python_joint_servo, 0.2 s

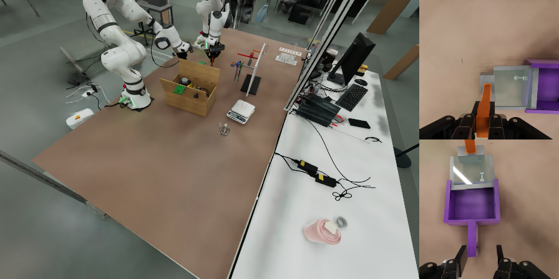R joints -16 -41 110 -146 79 162 -19, 127 -48 75, 30 27 -92, 74 -68 4, 45. L joints -41 8 -18 -136 2 136 -19, 253 124 109, -9 9 -99, -66 -75 -1, 15. Camera 847 -1159 868, -23 55 -81, 88 47 7
right.servo_j([-0.278, -0.713, 1.917, -2.546, 1.372, 2.831, -0.323])
right.gripper.move(0.045)
left.servo_j([-0.713, 0.136, -0.319, -2.377, 0.043, 2.365, -0.336])
left.gripper.move(0.015)

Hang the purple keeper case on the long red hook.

right.servo_j([-0.274, -0.687, 1.915, -2.525, 1.392, 2.855, -0.336])
left.gripper.move(0.000)
